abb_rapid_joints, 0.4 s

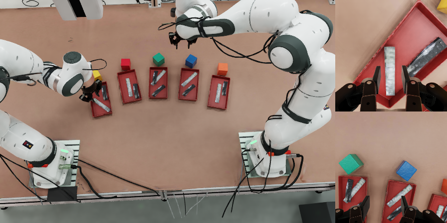R joints 21 18 19 -108 -8 124 44, 489 -138 199, 0 0 -100, -1 -100 0, 57. L joints -31 -2 -1 -164 0 160 -83, 298 332 54, -1 1 -100, 77 -64 -1, 36. Camera -308 -25 1214, 40 -2 -92, -5 -100 0
T_ROB_R: MoveAbsJ [20.8,17.8,18.9,-107.5,-7.9,124.1,43.5], vmax, fine, tool0;
T_ROB_R: g_MoveTo 57.2;
T_ROB_L: MoveAbsJ [-31.4,-2.0,-1.0,-163.6,-0.5,160.3,-82.6], vmax, fine, tool0;
T_ROB_L: g_MoveTo 35.7;

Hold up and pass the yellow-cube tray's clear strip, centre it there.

T_ROB_R: g_MoveTo 57.6;
T_ROB_L: MoveAbsJ [-31.5,4.3,-1.0,-162.6,-0.2,165.0,-82.9], vmax, fine, tool0;
T_ROB_L: g_MoveTo 36.3;
